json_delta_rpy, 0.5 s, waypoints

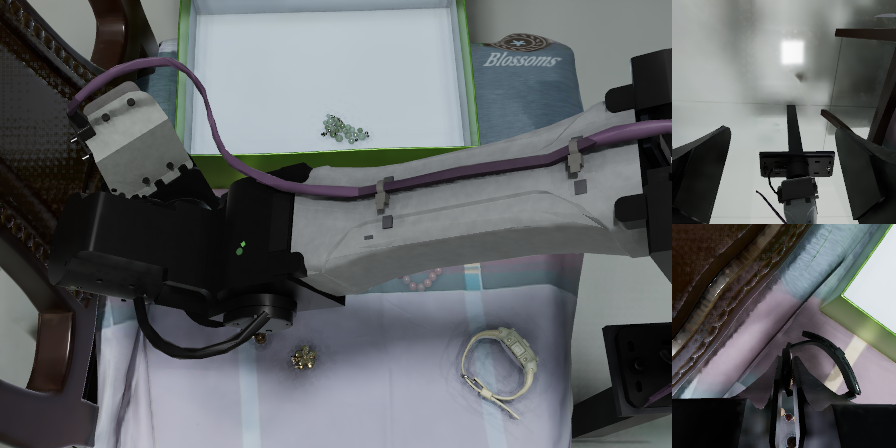R 133 89 67, 64 41 -65, 55 -84 1, 8. L 277 440 300, 45 -2 -89, 0 -100 2, 87. Camera -115 -40 698, 36 -2 -93, -5 -100 0

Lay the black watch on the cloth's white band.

{"right": {"position": {"x": -119.0, "y": -7.1, "z": -8.4}, "rotation": {"roll": -0.2, "pitch": 0.2, "yaw": 1.7}, "grip": 0.01}, "left": {"position": {"x": -0.1, "y": -0.1, "z": 0.1}}}
